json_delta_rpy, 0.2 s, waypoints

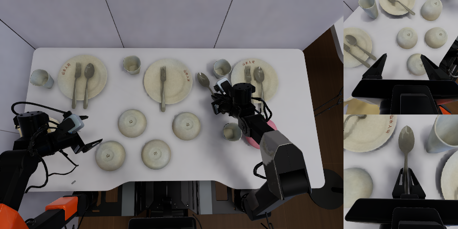R 422 -191 37, 57 36 -73, 52 -85 -2, 10. L 262 249 140, 42 -57 -71, -80 -59 1, 93. Camera 152 -2 850, 23 -2 -97, 1 -100 2

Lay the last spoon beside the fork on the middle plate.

{"right": {"position": {"x": 2.3, "y": 39.3, "z": 16.7}, "rotation": {"roll": 0.1, "pitch": -1.1, "yaw": -3.8}, "grip": 0.00}, "left": {"position": {"x": 0.0, "y": -0.1, "z": -0.2}, "grip": 1.00}}
